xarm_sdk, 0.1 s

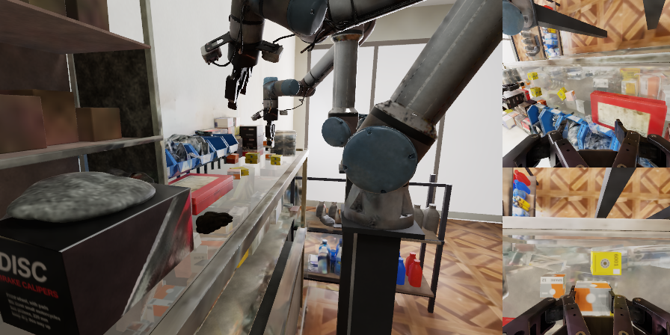R 420 -437 102, 0 0 -100, -1 100 0, 46. L 363 252 293, 31 -53 -79, 9 84 -54, 74. Camera 105 1018 264, 27 -94 -19, -96 -27 0
right.set_servo_cartesian([420.3, -436.7, 101.7, 180.0, 0.2, -179.5])
right.set_gripper_position(448)
left.set_servo_cartesian([363.5, 251.8, 293.3, -145.8, 17.8, -174.4])
left.set_gripper_position(714)

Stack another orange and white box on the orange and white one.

right.set_servo_cartesian([424.0, -515.8, 98.8, 180.0, 0.2, -180.3])
right.set_gripper_position(61)
left.set_servo_cartesian([363.4, 251.7, 293.2, -145.8, 17.9, -174.4])
left.set_gripper_position(711)
